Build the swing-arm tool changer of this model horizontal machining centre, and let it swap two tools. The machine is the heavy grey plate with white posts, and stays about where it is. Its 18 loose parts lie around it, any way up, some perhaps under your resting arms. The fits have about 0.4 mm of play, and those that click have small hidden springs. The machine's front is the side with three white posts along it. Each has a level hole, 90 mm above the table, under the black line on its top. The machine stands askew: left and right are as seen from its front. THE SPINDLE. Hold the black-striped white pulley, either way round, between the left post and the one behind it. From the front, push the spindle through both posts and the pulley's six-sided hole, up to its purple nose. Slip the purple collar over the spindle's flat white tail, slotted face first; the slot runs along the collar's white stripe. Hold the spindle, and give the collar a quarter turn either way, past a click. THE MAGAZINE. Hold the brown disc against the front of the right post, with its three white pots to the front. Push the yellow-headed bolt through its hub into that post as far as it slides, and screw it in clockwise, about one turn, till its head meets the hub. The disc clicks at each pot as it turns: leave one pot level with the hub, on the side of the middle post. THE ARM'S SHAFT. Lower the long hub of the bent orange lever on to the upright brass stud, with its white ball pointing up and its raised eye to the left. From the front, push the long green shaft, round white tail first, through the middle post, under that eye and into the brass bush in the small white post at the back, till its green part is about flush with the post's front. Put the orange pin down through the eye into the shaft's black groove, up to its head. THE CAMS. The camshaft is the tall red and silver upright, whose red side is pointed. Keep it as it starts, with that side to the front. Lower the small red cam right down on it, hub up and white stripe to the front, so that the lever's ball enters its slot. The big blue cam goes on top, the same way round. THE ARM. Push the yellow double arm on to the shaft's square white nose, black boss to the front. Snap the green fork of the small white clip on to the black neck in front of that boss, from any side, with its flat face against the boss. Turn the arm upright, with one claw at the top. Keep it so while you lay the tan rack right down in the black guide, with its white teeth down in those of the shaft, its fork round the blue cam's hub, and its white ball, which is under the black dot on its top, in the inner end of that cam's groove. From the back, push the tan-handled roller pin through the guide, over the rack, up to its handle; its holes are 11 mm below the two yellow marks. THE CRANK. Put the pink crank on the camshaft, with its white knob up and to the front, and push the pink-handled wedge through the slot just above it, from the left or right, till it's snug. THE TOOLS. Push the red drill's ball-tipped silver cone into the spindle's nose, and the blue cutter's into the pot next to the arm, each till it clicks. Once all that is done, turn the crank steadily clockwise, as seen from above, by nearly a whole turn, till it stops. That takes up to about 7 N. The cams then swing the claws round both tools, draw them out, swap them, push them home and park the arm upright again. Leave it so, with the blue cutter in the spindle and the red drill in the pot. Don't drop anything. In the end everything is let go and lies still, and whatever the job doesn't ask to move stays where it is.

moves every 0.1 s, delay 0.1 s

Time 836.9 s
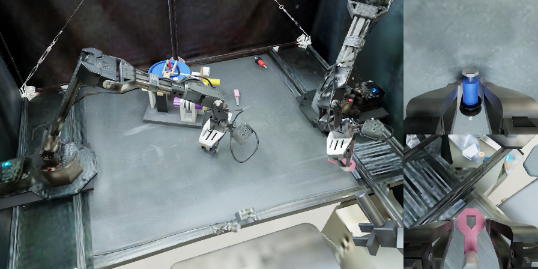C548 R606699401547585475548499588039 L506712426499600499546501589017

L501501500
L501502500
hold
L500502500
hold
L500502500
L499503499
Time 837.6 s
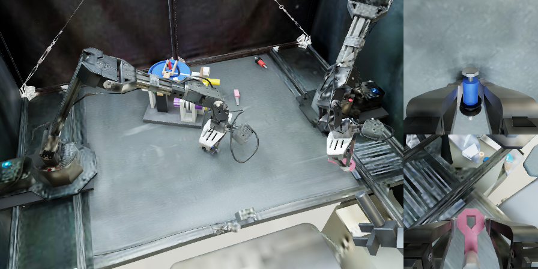C548 R606699401547585475548499588039 L506713426500600499546501589017

L499503499
L499503500
L498503499
L498502499
L500500500
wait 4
R494492504501503500490 L500500500500500500518
R488483507501506500490 L500500500500500500518
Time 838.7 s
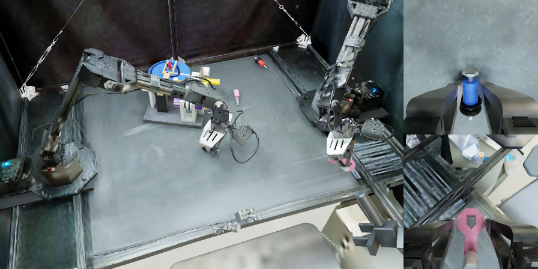C548 R606699402547585476548498588039 L507713427500600499546501589019

R480474511501509500490 L500500500500500499515
R475469513501511501490
R474467513501512501490
R474467514502512501490
R474468516502512501490
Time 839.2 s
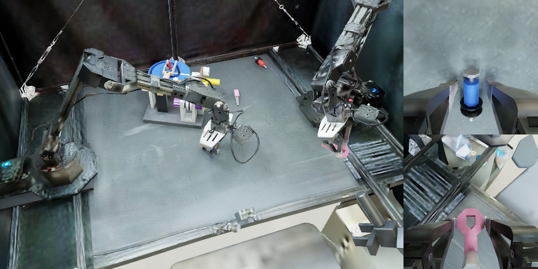C548 R598686407542586471561497579039 L507713427501600499546501589034

R475470516503512501490
R473471517503514502490 L499496500
R472473519504515502490 L500492500
R474478517503514502490 L500490500
R472482519503515502490 L502484501
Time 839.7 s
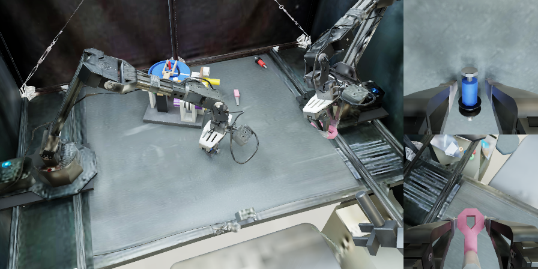C548 R587674415534588467575495566039 L506714426499600498546502589034

R469484520503517502490 L502480501
R475488517503514502490 L504481501
R473493518503516501490 L505479501
R469496520503518501490 L505477501
R473498517502515501490 L506479501
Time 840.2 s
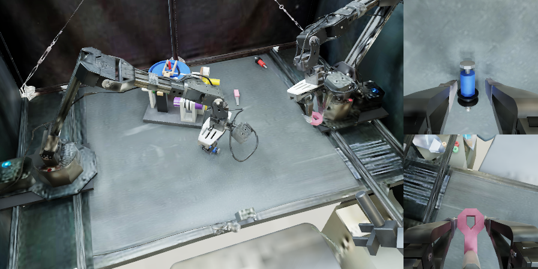C548 R576670423524590465589495546039 L505709426498600498546502589034

R472499518502515501490 L506479501
R469500519502517501490 L505479501
R473499516501515501490 L505480501
R474500516501514501490 L496473501501496496500
R474500516501514501490 L486465501501493494500
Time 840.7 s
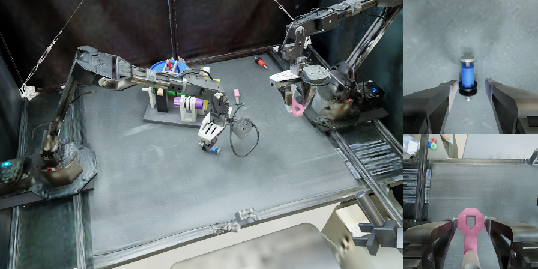C548 R565669430514592462597495525039 L504702426500600499545501589034

R472500518502515501490 L480462501501491494500
R471500519502516501490 L476463501501490494500
R471500519501516501490 L474465502500489495500
R472500519501516501490 L474466503500489495500
R470500520501516501490 L474466504500488495500
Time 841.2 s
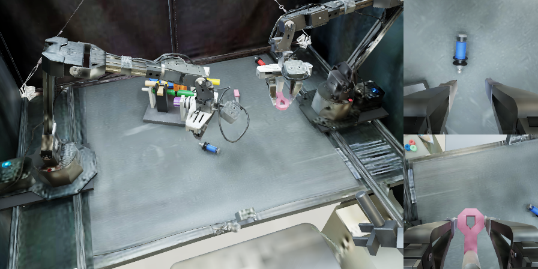C548 R555669437505592462600496504039 L495689425507600499535498594034

R470500520501516501490 L473466503500488495500
R471500520501516501490 L473469503500489495500
R471499520501516501490 L472469503500489495500
R470499521501516501490 L471469502500488495500
R470499520501516502490 L473471503500489496500
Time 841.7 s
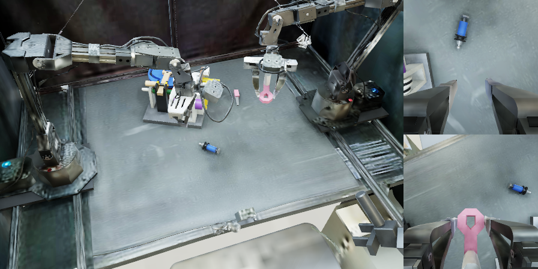C548 R544669445496593464598496481039 L484674426515599501520496598034

R470500521500516502490 L473471503500489496500
R470499521500516502490 L472471503499489496500
R471499521500516502490 L473472503499489496500
R471499521501516502490 L473472503499489496500
R470499522501516502490 L472472503499489496500
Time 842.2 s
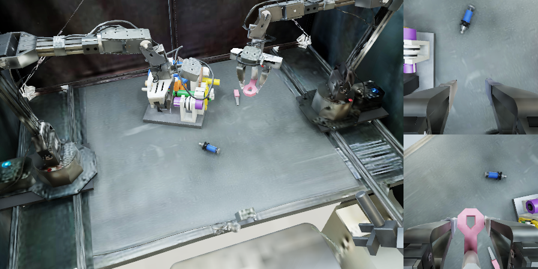C548 R532669453487593466591498459039 L472660426522597503506496600034

R471499522500515502490 L474473502499489496500
R471498522500516502490 L474474503499489496500
R470498523500517502490 L474473502499489496500
R471498522500516502490 L474474503499489497500
R471498522500515503490 L474474503499489497500
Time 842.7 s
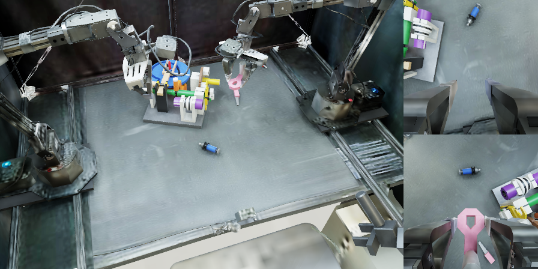C548 R520670461478593471578499437039 L459646426530595506490497600034

R470498523500516503490 L474473502499489496500
R471498522500515503490 L476472503499489496500
R468497525501517503490 L479473503499490496500
R465497528501519503490 L481474503499490496500
R472497523500515503490 L487482503499493498500
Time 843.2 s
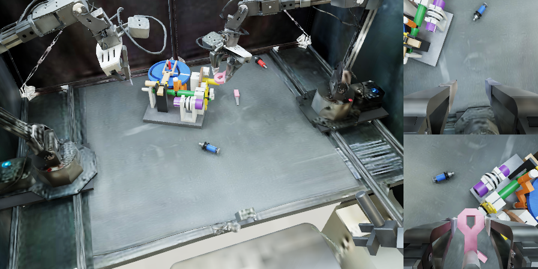C548 R509670469470592476562500422039 L448635426535593508479499598034

R471497524500515504490 L491487503499494499500
R468496526500517504490 L494490504499495499500
R472496522500515504490 L497492504499495499500
R471496525500515504490 L499493504499496499500
R467495527500517504490 L500496504499496500500
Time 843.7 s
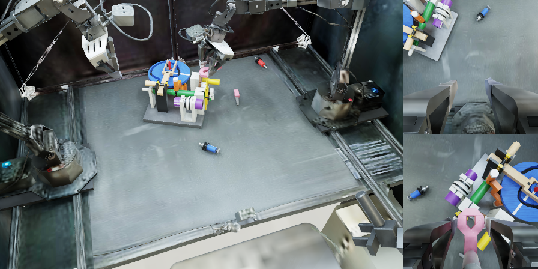C548 R498670477463591483544501410039 L444631426538592510474500597034

R473496523501514503490 L501497504499497500500
R472494525501515504490 L502498504
R468494526500518505490 L502498504499497501500
R474494524500514505490 L503498504
R473494526501515505490 L504499504
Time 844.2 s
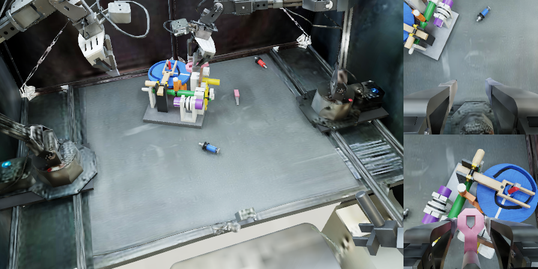C548 R486671485458590491521500402039 L443630426538592510473501596034

R469493528501518505490 L504500504
R474493523501514505490 L504500504
R473493524500514506490 L504500504
R472493525500515506490 L504500504
R477492522500513506490 L505500505
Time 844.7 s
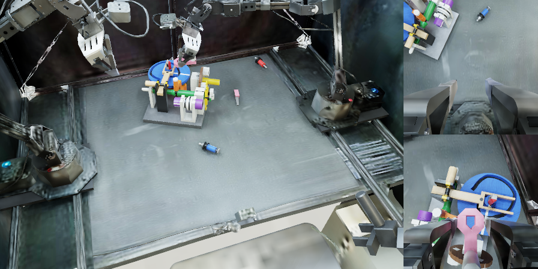C548 R475671493453588500499500400039 L443629426538592510473501596034

R480492521501511505490 L505501505
R481492519501511505490 L505501504
R482493519501510505490 L505501504
R485492517501508505490 L505501504
R489494514501506505490 L504501505
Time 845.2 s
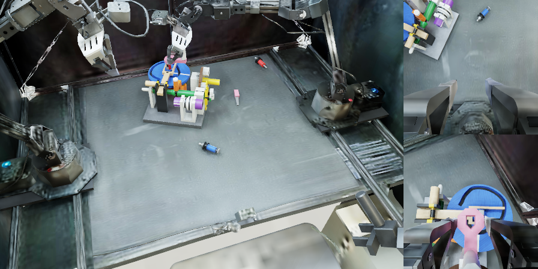C548 R467673498451587506484498401039 L443629426538592510473501596034

R492495512501504504490 L504501505
R495497510501503504490 L504501504
R496495510501503504490 L504501503
R497496508501502503490 L504501503
R500500507 L503501503
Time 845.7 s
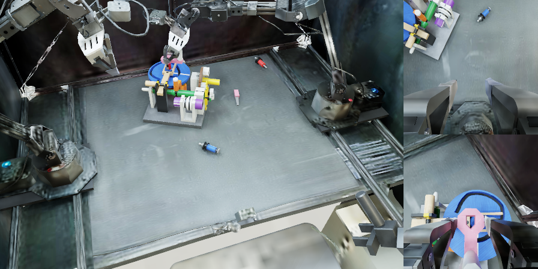C548 R465673499449586508481498402039 L443629426538592510472501596034

R501500507 L503501503
R501498507 L504501503
R501499507 L503502503
R501498507 L503502503
R501498507 L503502503
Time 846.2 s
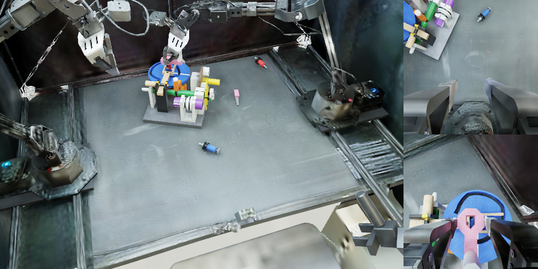C548 R465675500449585508481498402039 L443629426538592510472501596034

R501496507 L503502503
R501497507 L503502503
R501496506 L503501502
R501496504 L502500501
R501496504
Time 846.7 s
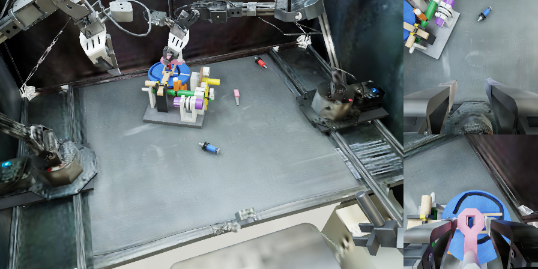C548 R465675500449585508480498402039 L444630427537592510471502596034

R501496504
R501496504
R501496504
R501496504
R501495504
R501495504
R500495503
R500495503
R500495503
R500495503
R500495503
R500495502
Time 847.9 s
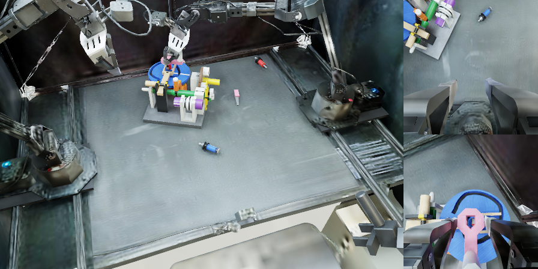C548 R465675501449585509480498402039 L444629427537592510471502596034

R500495502
R500496501
R500496500
R500496500
R500496500
R500496500
R501497501
R501498501501500500490
R501499501
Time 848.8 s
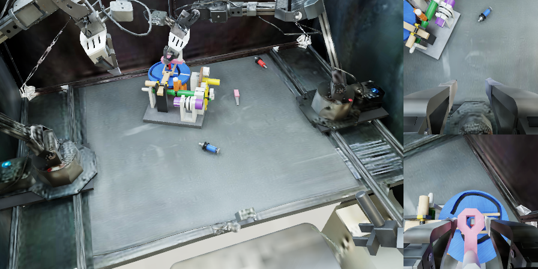C548 R465675502448585509480499402039 L444629427537592510471502596034

hold
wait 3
R501501500
R500501499
hold
hold
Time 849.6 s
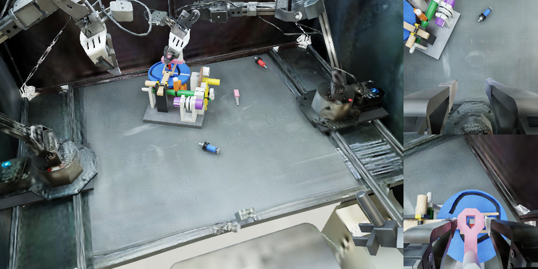C548 R465675502448585510480499402039 L444629427537592510471502596034

hold
hold
R500501500
R500502500
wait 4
R500501500
R500502500
R500502500
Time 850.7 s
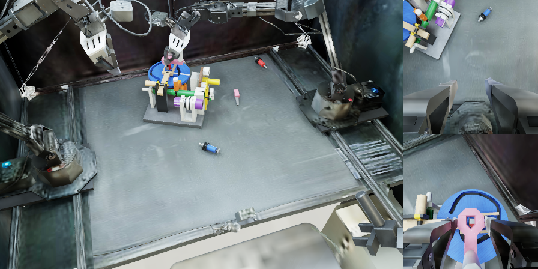C548 R465676502448585510480499402039 L444629427537592510471502596034

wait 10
R501500500
hold
hold
hold
hold
hold
R499501499
R499502499
R500503500
hold
R500502500
R500502500
hold
hold
hold
R499502500
R499503500
R499502500
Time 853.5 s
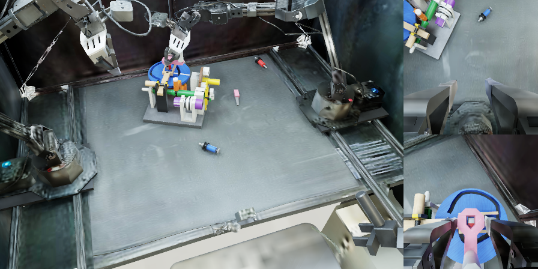C548 R466677502448585510479499402039 L444629427537592510471502596034

R499502499
hold
hold
hold
R499502499
R499502499
R499502499
R499502499
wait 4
R500500499500500500506
R501499499
hold
hold
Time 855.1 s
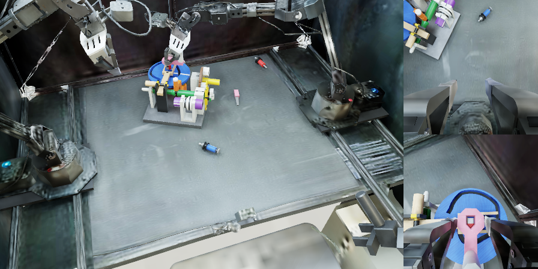C548 R466677503449585510479499402039 L444629427537592510471502596034

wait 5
R501500499
R502501499
hold
hold
R501498500
R501498500
R501498500
R501498500
R501498500
R501498500
R501498500
R501498500
R501498500
R500500500
R500500500
hold
hold
R500501500
R500502500
R500503501
R500505501
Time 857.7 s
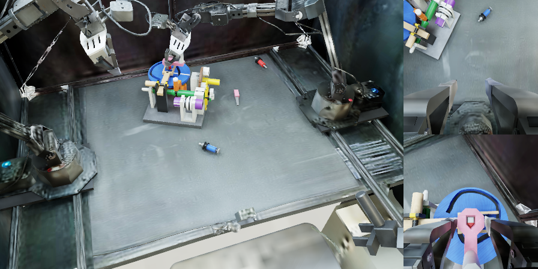C548 R466678503448585510479499402039 L444629427537592510471502596034

R499505501
R500504501
R500504501
R500504500
R499504500
R499504500
R500504501
R500504501
R500504501
R500504500
R499503500
R499503500
R500503500
R500503501
R500504501
R500504500
R500504500
R499503500
R500503501
R500504501
R500503501
R499503500
R499503500
R500504500
R500503501
R500505501
R500507501499500498500
R500508501
R500508500
R500508500
R500508501
R500508501
R500508501
R500508501
R500508501
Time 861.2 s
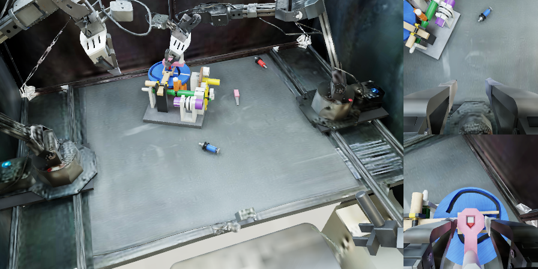C548 R466679503448585510479499402039 L444629427537592510471502596034

R500506500
R500505500
R500503500
R500505501
R500505501
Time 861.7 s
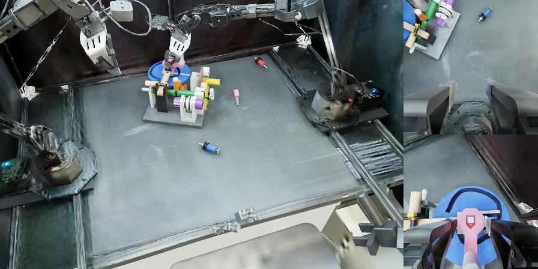C548 R466680503449585510479499402039 L444629427537592510471502596034

R500506501
R499506501
R500505501
R500503501
R500502501
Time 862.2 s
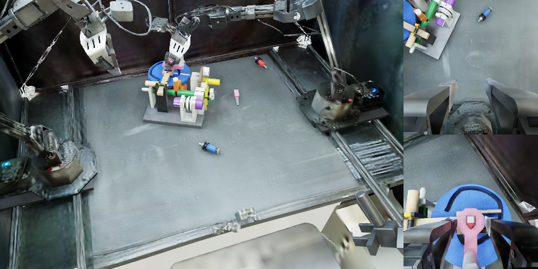C548 R466682503449586510479498402039 L444629427537592510471502596034

R500502500
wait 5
R500501501
R499502500
R499503501
R499501501
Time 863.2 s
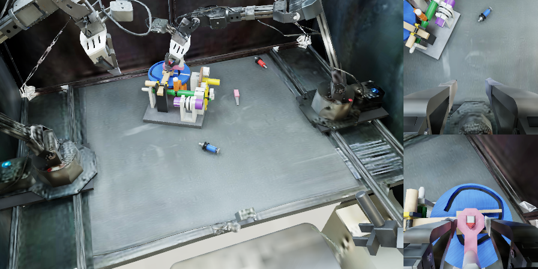C548 R466683503450586509479499402039 L444629427537592510471502596034

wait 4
R499500501
R499501501
hold
R499502501
hold
hold
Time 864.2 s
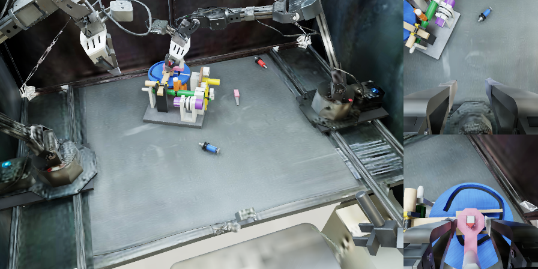C548 R466684503450586510479499402039 L444629427537592510471502596034

hold
R500500500
hold
R500499500
R501498500
R502499500
R502497500
R503497500
R503496500
R503495500
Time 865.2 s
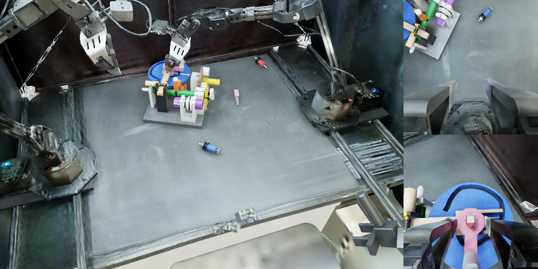C548 R466684503449586510479499402039 L444629427537592510471502596034

R503496500500500499514
R503496500500500499514
R502495500500500500510
R501495500
R501494500
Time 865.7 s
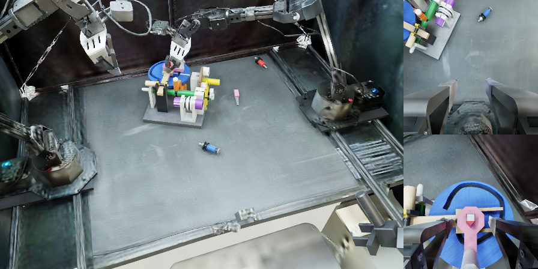C548 R467684502450586509479499402052 L444629427537592510471502596034

R501494500
R501494500
R500494500
R500494500
R500495500
R500495500
R503489500
R505483499
R507477498
R508475499
R509473498
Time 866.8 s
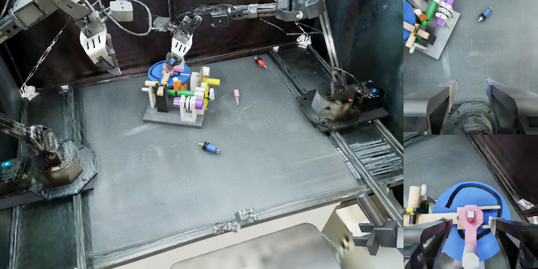C548 R468679502450586509479499402053 L444629427537592510471502596034

R509473499
R508472499
R507473500
R512468498504495497500
R516461496508489494500
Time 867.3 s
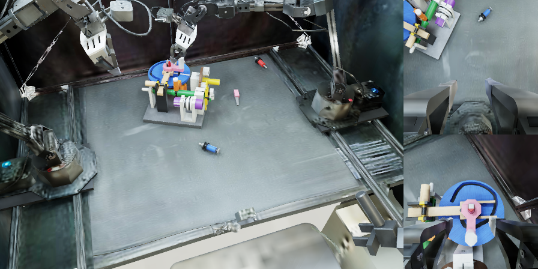C548 R474669501453588509484502401053 L444629427537592510471502596034

R520461494510486492500
R520464492511485491500
R521471493511484491495
R521476494511484491495
R521482494511485491493
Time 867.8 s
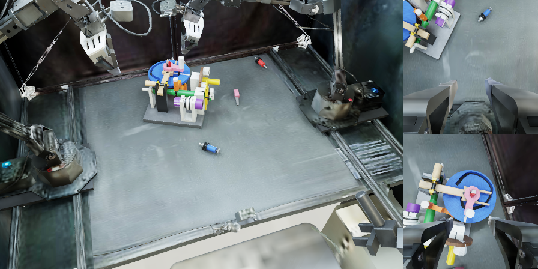C548 R483659498464592512508516402049 L444629427537592510471502596034

R521487493511485491493
R521491493510484491493
R523496493510484490493
R524499494510485489493
R523500494510485489495
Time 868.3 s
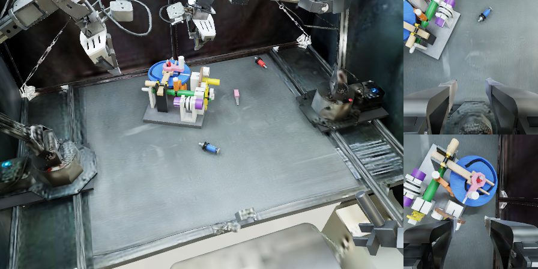C548 R493655495474594520538529412036 L444629427537592510471502596034

R523501493510484488500
R524501493510484488500
R524500494510485488500
R524501494510485488500
R524502494509485488500
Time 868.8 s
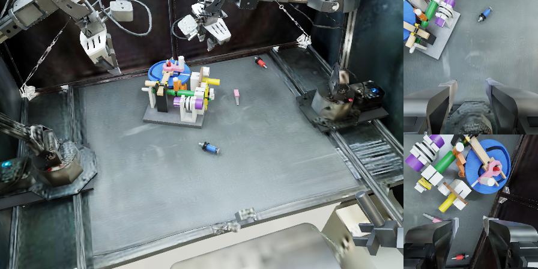C548 R502655492483595528561532428035 L444629427537592510471502596034

R524502494509484488500
R524501494509484488500
R524502494510485487500
R524502494510485487500
R524502494510485486500
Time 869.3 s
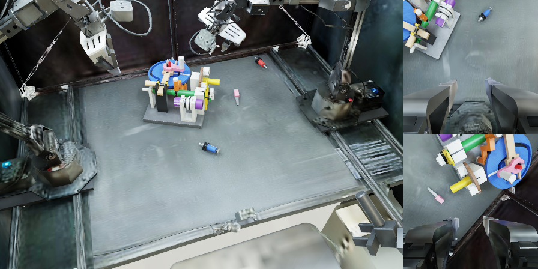C548 R513655488491592538584527453035 L444629427537592510471502596034

R524503495509485487500
R524505495509486487500
R521509495509487488500
R519514495508488488500
R517520497507489489500
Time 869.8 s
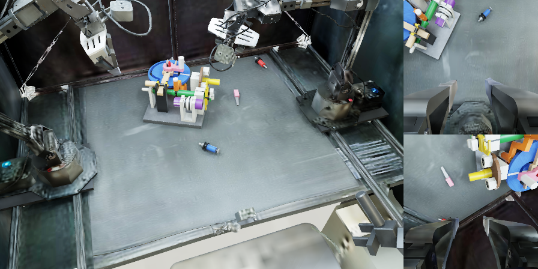C548 R521656486497588547595518473035 L444629427537592510471502596034

R516524498507491490500
R513530498507492492500
R511534498506492493500
R511536498505493493500
R511536499505494493500
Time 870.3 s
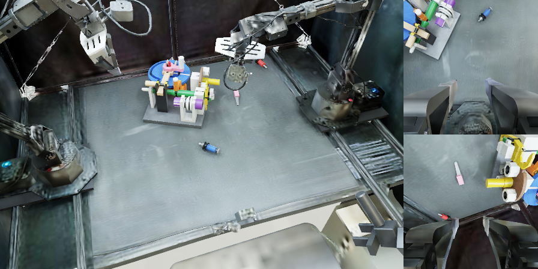C548 R527669484499584553599509489035 L444629427537592510471502596034

R508525499504496495500
R507524500504496495500
R507524500504497495500
R507525500504497495500
R506520500503498495500
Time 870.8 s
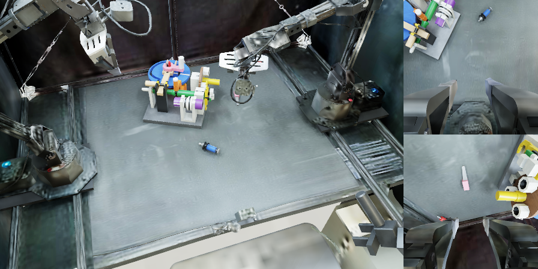C548 R530677484499583556600505495035 L444629427537592510471502596034

R505517500503498496500
R505516501503499496500
R505516501503499496500
R505514501503499496500
R504513501502499496500
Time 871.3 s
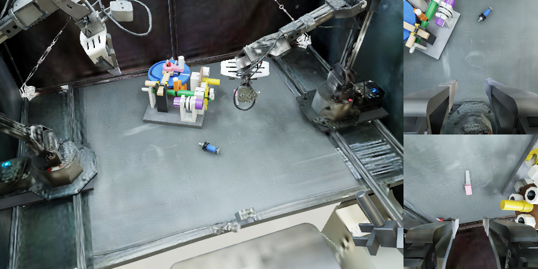C548 R531681483499582558600503498035 L444629427537592510471502596034

R504513501502499497500
R504512501502500497500
R504511501503500497500
R503508502502500497500
R503507502502500497500
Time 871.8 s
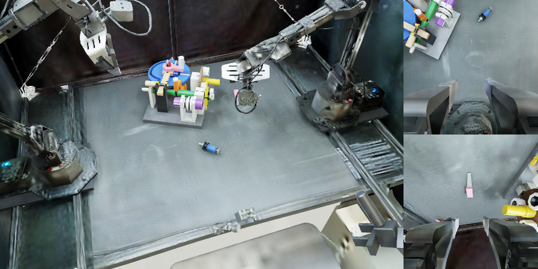C548 R531683483498581558600502500035 L444629427537592510471502596034

R503506502502501497500
R503506502502501497500
R503506502502501497500
R502505502
R502505502502500498500
R502505502
R502506502502501498500
R503505502502501497500
R503505502502501497500
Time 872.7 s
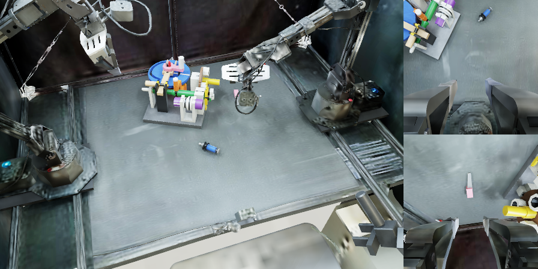C548 R531683483499581558600502500035 L444629427537592510471502596034

R502505501
R502505501
R502505501
R501505502
R501505502
R502505501
R502505501
R501504502
R501504502
R502505501
R502505501
R501504502
R501504501
R501504501
R502505501
R502505502
R501504502
R501504501
R502505501
R501505501
R501504502
R502505501
R502505501
R501504502
R501511503
R502519504
R502532506
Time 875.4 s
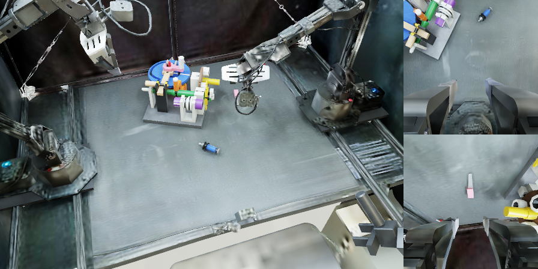C548 R531685483499581559600501500035 L444629427537592510471502596034

R502541509502501497500
R503545511502501497500
R504543513502501497500
R505530511502502497500
R505527512502502497500
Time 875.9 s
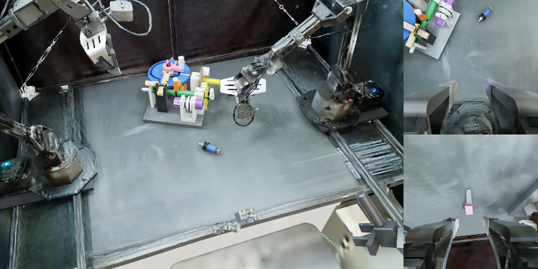C548 R531700485499581559600501501035 L444629427537592510471502596034

R505526512502502498500
R505526512502502497500
R505522512502501497500
R506519512502501497500
R506517512501502498500
